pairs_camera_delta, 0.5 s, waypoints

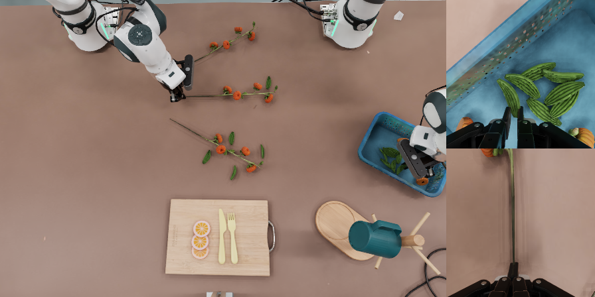R -157 -200 1184, 22 34 92, -2 94 -34, 1. L 636 58 1065, 2 33 94, -32 -89 32, 13. Camera 1059, -2 -34 -94

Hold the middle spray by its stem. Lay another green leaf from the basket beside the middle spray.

R: position x=+0 y=+0 z=+0 grip=-1 | L: position x=-1 y=-29 z=-77 rotation rx=+0.0 ry=+0.1 rz=+0.0 grip=-13
